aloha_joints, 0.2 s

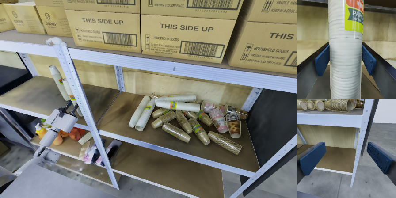R joints -138 65 83 -107 32 -20 -17, 303 -333 -29, 95 17 -27, 17 -98 0, 77. L joints -94 -76 69 -50 24 -63 -34, 541 633 143, 92 -10 38, -11 -99 -1, 45. Torso joints 408. Base. Head 17 39. Camera 56 15 684, 74 24 -63, 31 -95 0
[-1.635, -1.332, 1.197, -0.866, 0.422, -1.107, -0.586, 0.48, -2.403, 1.130, 1.441, -1.863, 0.562, -0.344, -0.288, 0.82, 0.408, 0.000, 0.000, 0.000, 0.301, 0.680]

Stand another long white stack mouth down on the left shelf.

[-1.639, -1.338, 1.199, -0.849, 0.420, -1.110, -0.580, 0.41, -2.403, 1.130, 1.441, -1.863, 0.562, -0.344, -0.288, 0.81, 0.408, 0.000, 0.000, 0.000, 0.300, 0.680]
